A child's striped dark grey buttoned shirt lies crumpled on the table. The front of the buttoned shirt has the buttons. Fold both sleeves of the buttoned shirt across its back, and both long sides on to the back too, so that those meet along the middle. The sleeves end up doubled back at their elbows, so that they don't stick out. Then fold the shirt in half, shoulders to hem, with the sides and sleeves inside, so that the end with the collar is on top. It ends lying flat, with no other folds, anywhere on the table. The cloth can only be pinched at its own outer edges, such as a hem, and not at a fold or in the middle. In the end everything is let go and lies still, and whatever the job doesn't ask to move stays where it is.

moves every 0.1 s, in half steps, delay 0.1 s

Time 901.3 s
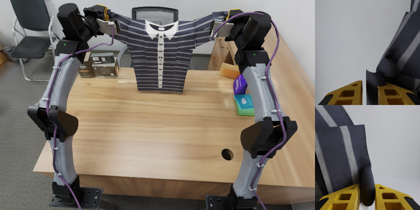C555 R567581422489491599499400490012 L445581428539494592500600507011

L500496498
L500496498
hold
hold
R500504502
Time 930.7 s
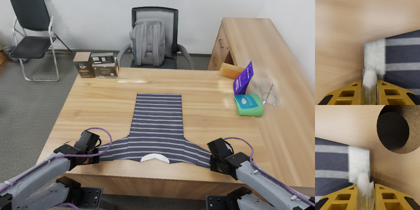C555 R570703309517595528596491473012 L416703318489594533599507513011

hold
hold
hold
hold
hold
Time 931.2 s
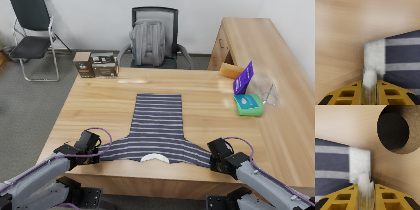C555 R570703309517595528596491473012 L416703318489594533599507513011

hold
R505494506503492512490 L503472514501508490490
R507490509504484524490 L509444527502518478490
R508484517506472540490 L520404542501530466490
R500484516507456552490 L537384547500544460490
R489488513507446552490 L564382522496542482490
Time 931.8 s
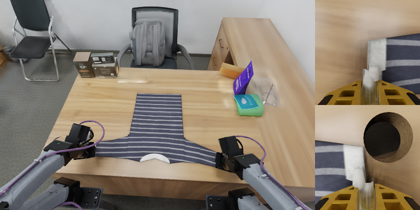C555 R576700311507595529595502470011 L415690326501593537599496509011

R475484516511440551490 L586390494491532507490
R464484518514446539490 L606408474486522525490
R462484518515456527490 L592416471488500537490
R463490510512468519490 L580428476492484545490
R469490509511478513490 L574432481497478549490
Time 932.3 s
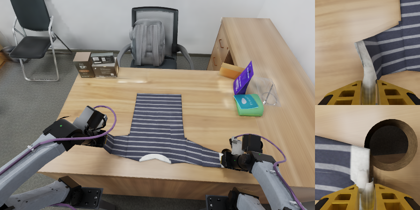C555 R576700312484594529597520488011 L439667327502594535599504485011

R477490508509484511490 L582448492501476552490
R479492508509486511490 L585462502503476552490
R483492508507490509490 L591486501509478547490
R488494505507494507490 L594500495514480541490
R494496505 L591526487513484535490
